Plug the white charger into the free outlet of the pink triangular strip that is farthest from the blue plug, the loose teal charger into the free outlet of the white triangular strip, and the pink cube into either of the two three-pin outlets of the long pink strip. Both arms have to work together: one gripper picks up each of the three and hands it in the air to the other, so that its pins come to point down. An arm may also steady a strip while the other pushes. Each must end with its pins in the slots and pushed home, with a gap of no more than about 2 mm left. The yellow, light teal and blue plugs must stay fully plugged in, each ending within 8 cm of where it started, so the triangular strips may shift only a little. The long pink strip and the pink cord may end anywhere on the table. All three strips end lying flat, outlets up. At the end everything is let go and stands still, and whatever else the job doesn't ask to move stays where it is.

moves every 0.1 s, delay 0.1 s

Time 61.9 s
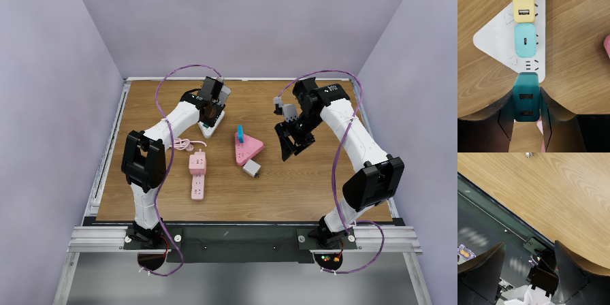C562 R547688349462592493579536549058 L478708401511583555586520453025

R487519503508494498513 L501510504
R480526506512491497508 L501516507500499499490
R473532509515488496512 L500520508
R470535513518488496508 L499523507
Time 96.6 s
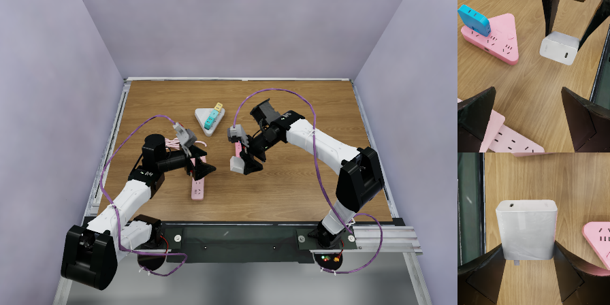C562 R509701344431568476495528596052 L483695348590521537542471414079

R493478492497490512490 L518490483505512487500
R494479494498493510490 L516492486505510489500
R495480495498494509490 L513496488503508492500
R495481496498495509490 L511500489502507493500
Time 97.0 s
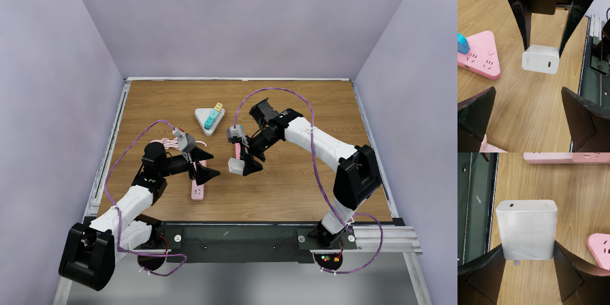C562 R508700342430564470486529595052 L488691344595508530531471409079

R495482496498495509490 L508503492500506496500
R496483497498496508490 L508506493500506496500
R496483497498496507490 L508507493500506497500
R496483498498497507490 L508508492500506497500
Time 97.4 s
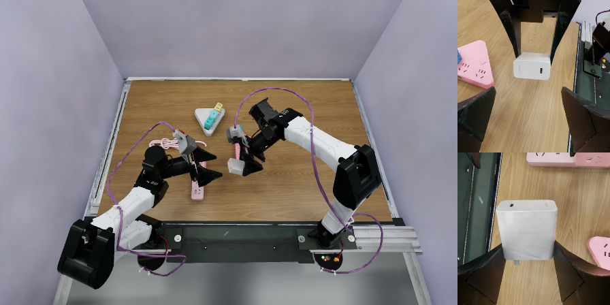C562 R507699342429563468484529594052 L490690342596502527526471408079

R496483498498497507490 L506508493499505498500
R497483498498497507490 L504507495499504498500
R497483498498497507490 L502508496499503499500
R497483498498497507490 L502510497498503500500
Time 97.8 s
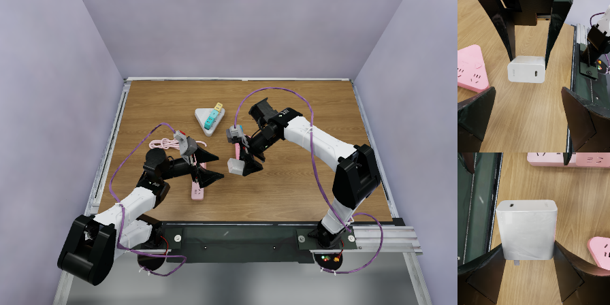C562 R507699342429563468484530594052 L491689341597499525523471407079

R496484498499498507490 L502511497498503501500
R496484498499498507490 L502511497498503501500
R496484498499498507490 L502511497498503501500
R496484498499498507490 L502511497498503501500
R496484498499498507490 L502511497498503501500
R496484498499498507490 L502511497498503501500
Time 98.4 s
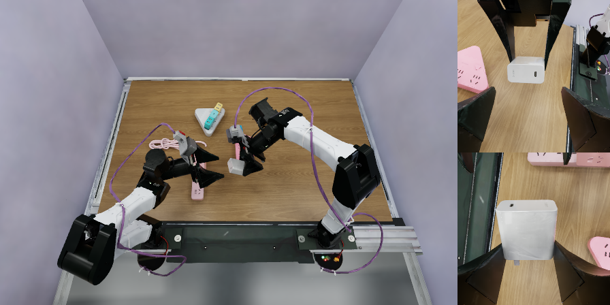C562 R507699342429563468483530594052 L491689341597498525523471407079

R496484499499498507490 L502511497498503501500
R497486499499498506490 L501510497498503501500
R499490499500498504490 L500506498
R500494497 L500502499
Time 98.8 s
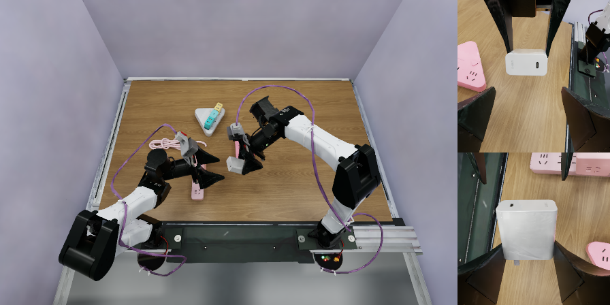C562 R506696342427559467481530594052 L492692340597500523522469407079

R500495498
R500495498
R500496498
R500496498
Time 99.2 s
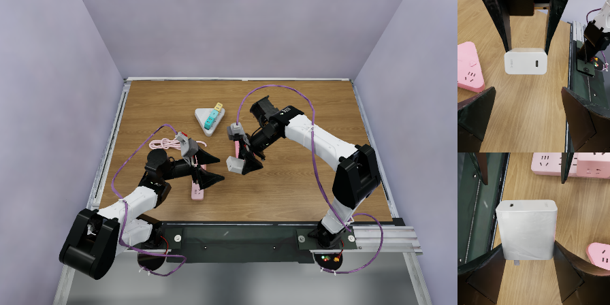C562 R506696342427559466481529594052 L492691340598499522520470407079

R500496498
R500496498
R500496498
R500496498
R500496499
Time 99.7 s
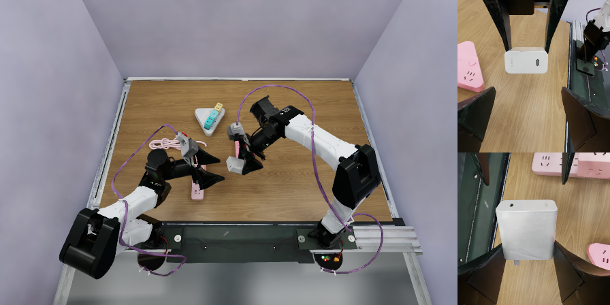C562 R506696341427559466480530593052 L492692340598500521520470407079

R500497500
R500498500
hold
hold
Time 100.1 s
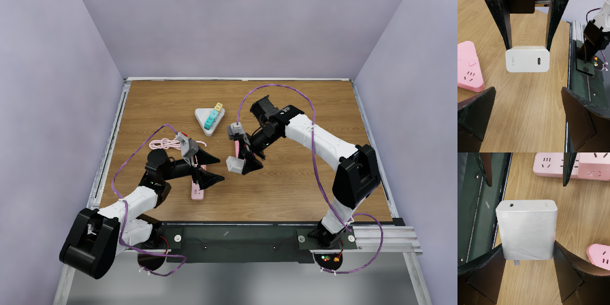C562 R506695341426558465480530593052 L492692340598500521520470407079

hold
L503500501
L507500502
L515500504
L521498507
L517494509502498499500
L516489513504496498500
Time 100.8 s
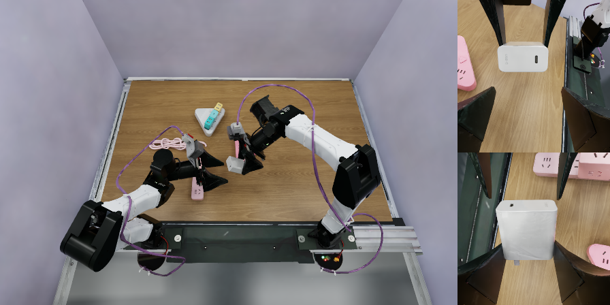C562 R506695341426558465479530593052 L496695338598502518518466408079

L514484516506496497500
L516484515506496497500
L515484514505497497500
L513484513505497497500
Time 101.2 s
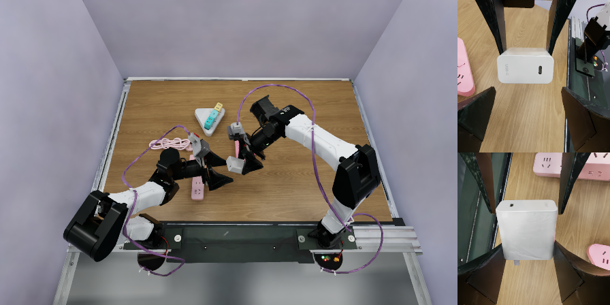C562 R506695341426558465479530593052 L500696340598503519519466408079

L512484512505497497500
L512485511505497497500
L510485510505497498500
L509485510504497498500
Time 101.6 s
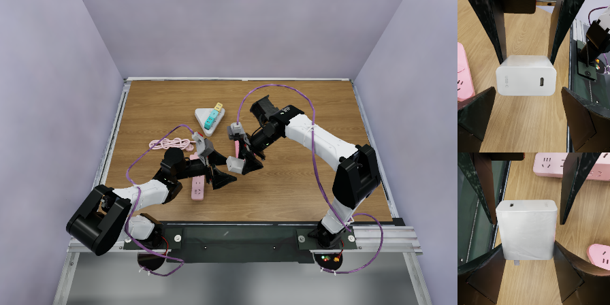C562 R506695341426558465479530593052 L503696341598502520519467408079

L508485511504497498500
L507487509504498498500
L505489508503498498500
L504488507504498498500
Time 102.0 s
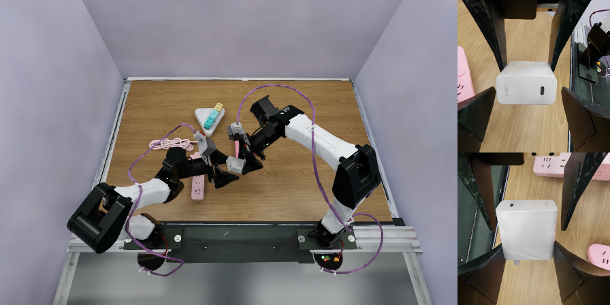C562 R506695341426558465479530593052 L504695341598502520520467408079

L504486507504498498500
L504486507504498498500
L504487507504499498500
L504487507504499498500
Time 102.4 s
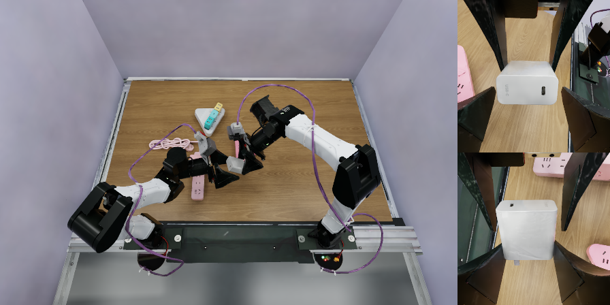C562 R506695341426558465480530593052 L504695342598502521520467408079

L503487507504499498500
L503487507504499498500
L503486507504499498500
L503486507504499498500
L503486507504499498500
L503487506504499498500
L503487506504499498500
L503489506503499498500
L502491504503499498500
L502491505503499498500
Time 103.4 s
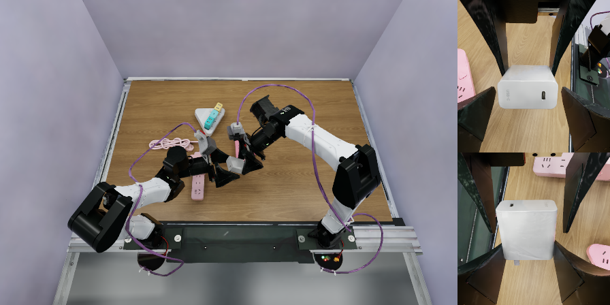C562 R506695341426558465480530593052 L505694342598501521520468407079

L502491504503499499500
L502492504502499499500
L502492504
L502493504
L502493504
L502493504
L502493504
L502493504
L502494504
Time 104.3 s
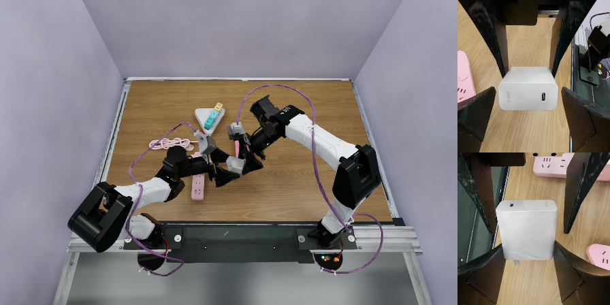C562 R506695341426558465479529593052 L505693343598500521520469407079

L501497502
hold
hold
hold
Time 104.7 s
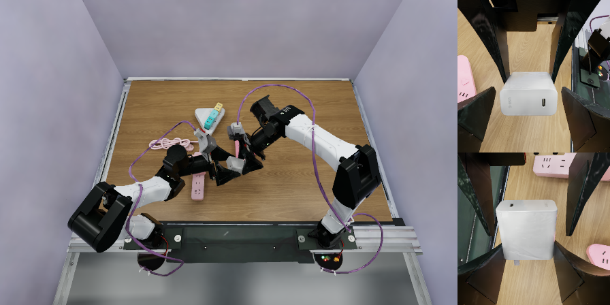C562 R506695341426558465479529593052 L505692343598499521520470407079

L500500500500500500460
L500500500500500500460
L500500500500500500460
L499501501500499500460
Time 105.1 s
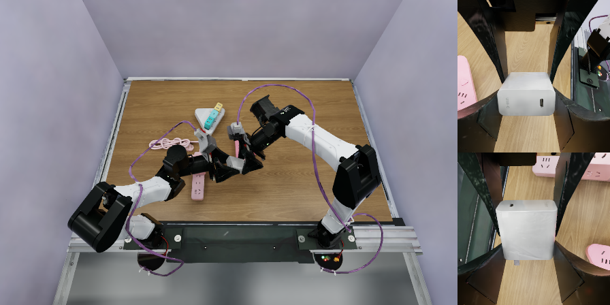C562 R506695341426558466479529593052 L505692343598499521519470407052

L499501501500499500460
L499501501500499500460
R501500499499500500519
R501500499499500500519
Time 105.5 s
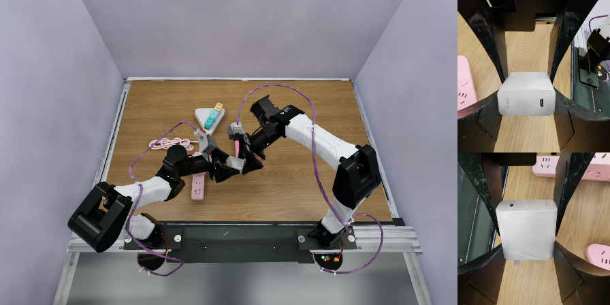C562 R506695341426558466479529593052 L505692343598499521519470407052

R500500499499500500518
hold
hold
hold
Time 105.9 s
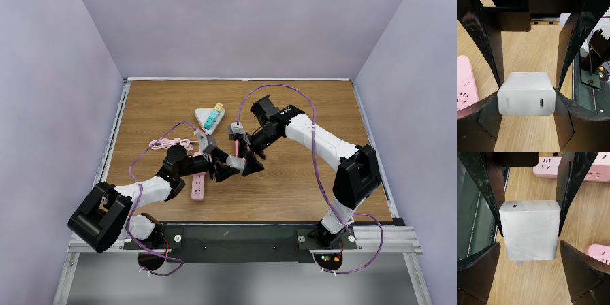C562 R506695341426558466479529593070 L505692343598499522521470407052

hold
R504499501
R507497502
R514491506
R520486509
R528482511500501499500 L500501500499499501490
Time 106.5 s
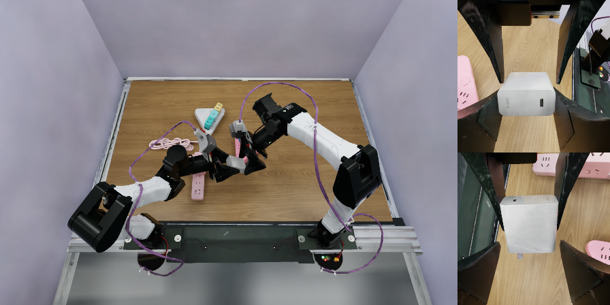C562 R508693343426558466481529594070 L505692343598499522521470407052

R535483510500503498500 L500502502498497502490
R541487507499506497500 L500504505495493505490
R544489504499509496500 L500504507493490507490
R532491500500506497500 L500501506495492506490
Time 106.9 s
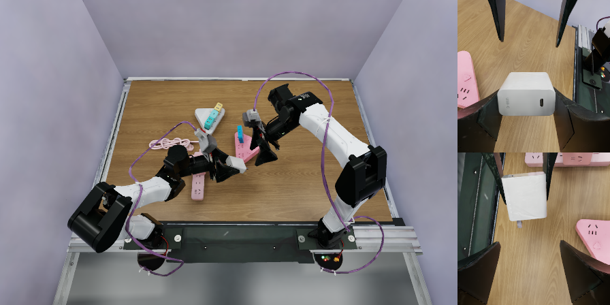C562 R519687348424558472487528595070 L505694344597503525524467409052

R530493499500507496500 L500499510494489507490
R529499499499508495500 L500499515492486509490
R527503501499508495500 L501499517490483511490
R526505501499508495500 L500499518489482512490
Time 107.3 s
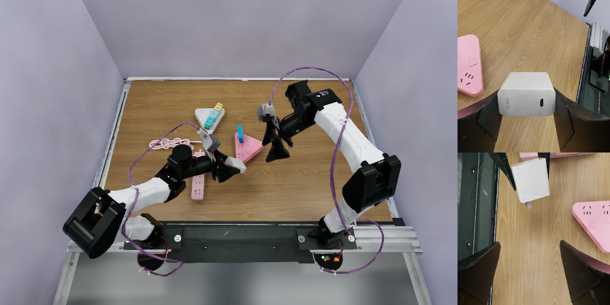C562 R527681349421559481496526596070 L505697346593513534536462415052

R517510498498504495500 L498502519488480513490
R510514496497502494500 L496505518486480513490
R507516496496501494500 L495506517485479513490
R506516497496500494500 L495506517485479513490
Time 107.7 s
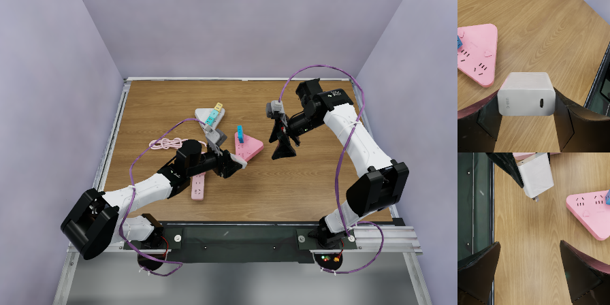C562 R531679350420559486501524597070 L506698350584528547554460426052

R506515497497500495500 L495508517484478514490
R506515497497500495500 L495510516484479514490
R505515498497500495500 L494511515483478514490
R505515498497500495500 L494510515484478514490
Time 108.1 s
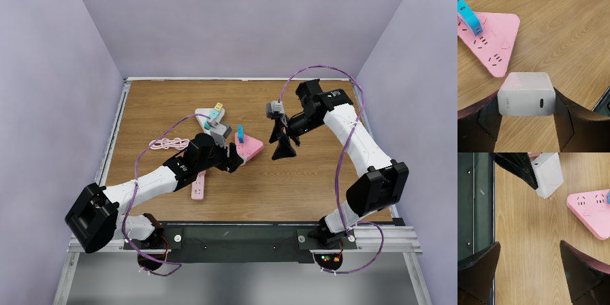C562 R531679350420559486501525597070 L506700355569545556572460443052

R505515498497500495500 L494509514484478514490
R505515498497500495500 L493508513485479513490
R505515498497500495500 L492508512485479513490
R505513498497500495500 L492508511485478514490
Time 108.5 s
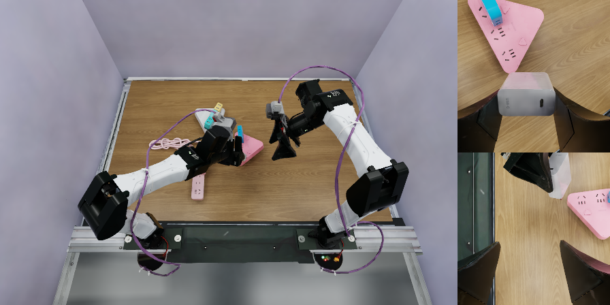C562 R531680350421560485501525597070 L506702359552561560585464463052

R504510499498500496500 L492507510485479513490
R502507500 L492506507487481512490
R501505500 L490506504488484511490
R500505500 L489505503489485511490
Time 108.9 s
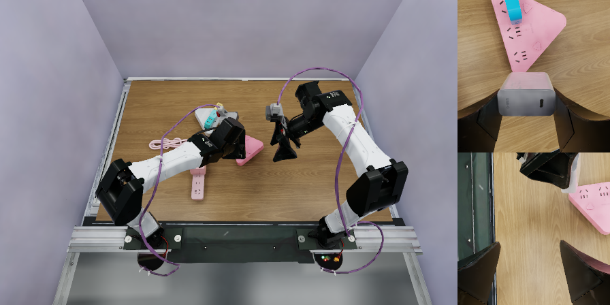C562 R532682349423562485502526597070 L506705363534574559594471483052

R500504500 L491504503489485511490
R500504500 L492502502492488509490
R500504500 L492502500493490507490
R500504500 L491501498495492507490
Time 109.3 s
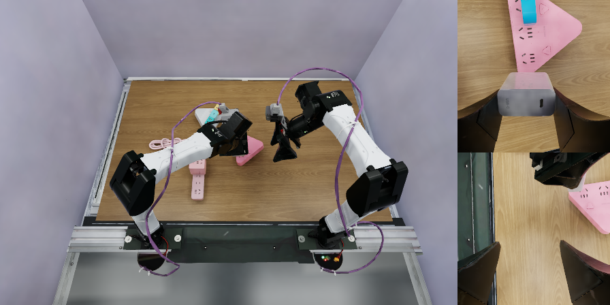C562 R533682349423562485502526597070 L506707366521581555597477496052

R500504500 L492498498496494505490
R500504500 L494497499498495504490
R500503500 L495497498499497503490
R500503501 L495496499500497503490
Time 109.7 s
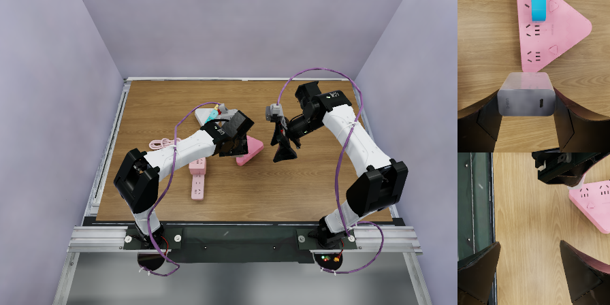C562 R533682349423562485503526596070 L505708365517583553598480501052

R500502501 L497495499500498502490
R500502501 L497495499
R500502501 L497495499
R500502501 L497495499
R499502501 L497495499
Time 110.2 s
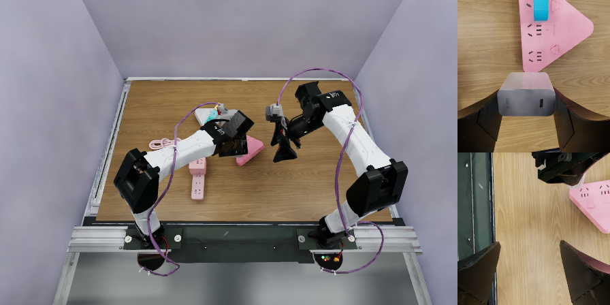C562 R533682349423562485502526596070 L505708365516583553598480501052

R499502501 L497496500
L498497500
hold
hold
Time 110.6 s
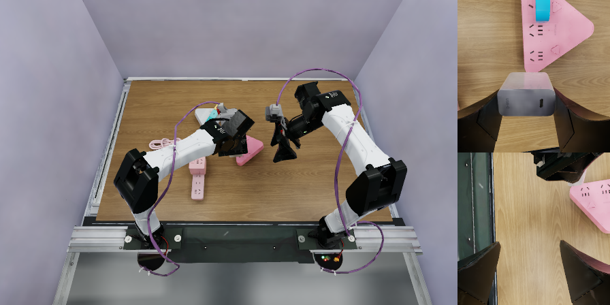C562 R533683349423562484502527596070 L504706365515584553598481502052

hold
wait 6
L501502503
L502504505
L503509510501499499490
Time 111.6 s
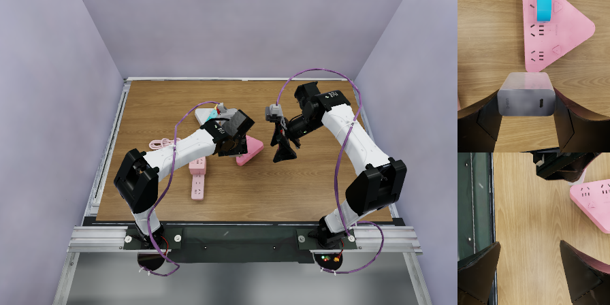C562 R533683349423562484502527596070 L504706365514584553598482503052

L503513514501498498490
L503510514502498498490
L504511514502498497490
L503512513502498497490
